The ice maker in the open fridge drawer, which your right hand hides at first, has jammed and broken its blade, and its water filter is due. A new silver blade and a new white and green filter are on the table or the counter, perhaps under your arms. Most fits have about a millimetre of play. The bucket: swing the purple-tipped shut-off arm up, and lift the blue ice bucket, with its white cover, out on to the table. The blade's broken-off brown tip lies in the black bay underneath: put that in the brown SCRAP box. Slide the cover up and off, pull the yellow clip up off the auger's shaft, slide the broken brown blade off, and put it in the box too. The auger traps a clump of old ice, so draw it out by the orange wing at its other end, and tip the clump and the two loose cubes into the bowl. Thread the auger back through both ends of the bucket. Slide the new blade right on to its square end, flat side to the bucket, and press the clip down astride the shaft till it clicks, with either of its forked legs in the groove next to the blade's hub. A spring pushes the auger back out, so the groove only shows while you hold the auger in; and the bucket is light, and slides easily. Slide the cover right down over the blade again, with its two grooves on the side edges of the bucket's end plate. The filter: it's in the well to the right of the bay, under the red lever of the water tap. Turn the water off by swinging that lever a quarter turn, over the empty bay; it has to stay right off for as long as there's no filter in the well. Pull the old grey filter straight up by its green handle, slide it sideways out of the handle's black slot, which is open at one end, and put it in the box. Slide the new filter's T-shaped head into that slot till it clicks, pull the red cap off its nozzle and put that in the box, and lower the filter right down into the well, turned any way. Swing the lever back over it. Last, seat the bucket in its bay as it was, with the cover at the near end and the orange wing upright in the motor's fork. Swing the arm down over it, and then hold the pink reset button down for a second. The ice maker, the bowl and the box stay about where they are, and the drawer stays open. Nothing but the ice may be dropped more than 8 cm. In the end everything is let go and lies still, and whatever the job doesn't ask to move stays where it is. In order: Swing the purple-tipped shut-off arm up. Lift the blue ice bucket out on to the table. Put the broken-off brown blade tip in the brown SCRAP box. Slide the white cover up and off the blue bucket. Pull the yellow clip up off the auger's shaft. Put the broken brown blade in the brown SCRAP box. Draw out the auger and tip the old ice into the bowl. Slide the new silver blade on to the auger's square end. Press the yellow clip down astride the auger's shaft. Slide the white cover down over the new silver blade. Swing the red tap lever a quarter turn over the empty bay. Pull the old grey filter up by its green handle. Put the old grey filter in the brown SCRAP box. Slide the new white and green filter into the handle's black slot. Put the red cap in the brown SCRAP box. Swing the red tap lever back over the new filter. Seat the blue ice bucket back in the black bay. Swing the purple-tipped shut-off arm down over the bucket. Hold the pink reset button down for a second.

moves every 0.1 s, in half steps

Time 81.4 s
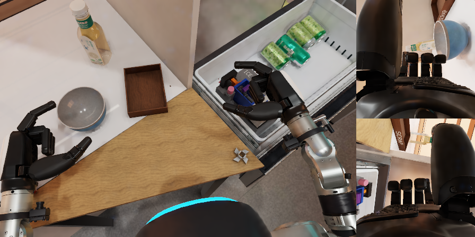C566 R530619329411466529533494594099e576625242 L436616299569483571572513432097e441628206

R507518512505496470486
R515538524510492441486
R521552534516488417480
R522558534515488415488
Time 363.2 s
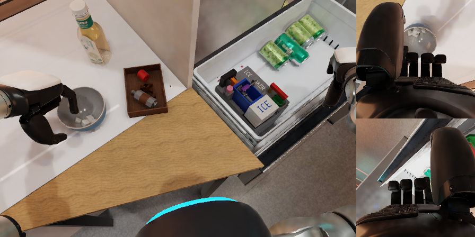C566 R599641341486596526523478595084e582600260 L436621305534594491475499403048e427596245

done
